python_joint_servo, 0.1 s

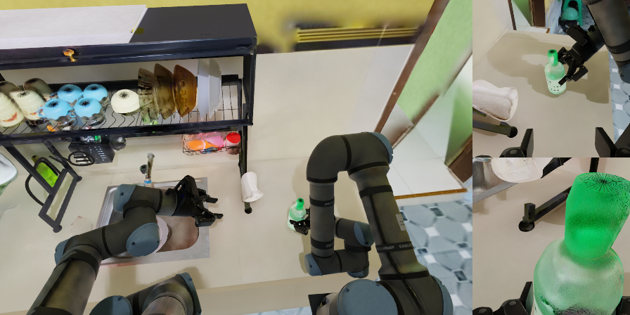R joints -87 -160 -144 81 122 -26, 412 -271 270, 59 56 -58, 69 -72 0, 68. L joints -71 -64 -150 -61 38 96, 325 53 521, 21 -76 -61, -96 -26 0, 62. Camera -124 -4 1261, 67 -2 -74, -6 -100 -3
right.servo_j([-1.512, -2.789, -2.519, 1.413, 2.127, -0.460])
right.gripper.move(0.068)
left.servo_j([-1.237, -1.117, -2.616, -1.068, 0.666, 1.677])
left.gripper.move(0.062)

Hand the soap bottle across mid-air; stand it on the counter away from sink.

right.servo_j([-1.510, -2.835, -2.490, 1.433, 2.128, -0.461])
right.gripper.move(0.029)
